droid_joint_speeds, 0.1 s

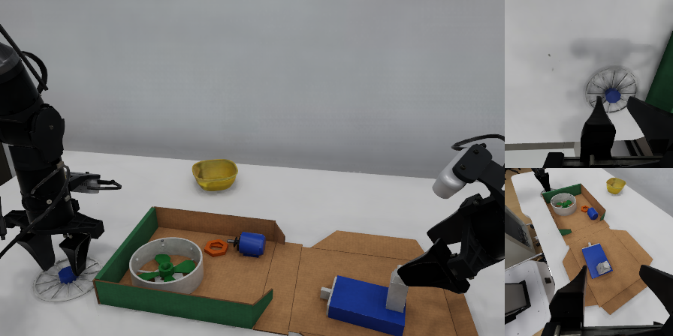R joints -12 101 -25 -89 -43 24, 265 -198 119, 33 62 -71, 88 -47 0, 89. L joints -1 111 -38 3 20 -3, 251 303 31, -1 -1 -100, 0 -100 1, 47. Camera -167 -73 435, 88 18 -45, 20 -98 0

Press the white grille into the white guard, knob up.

[0.00, 0.00, 0.00, 0.00, 0.00, 0.00, 0.10, 0.00, 0.13, 0.00, 0.04, -0.12, -0.03, 0.52]
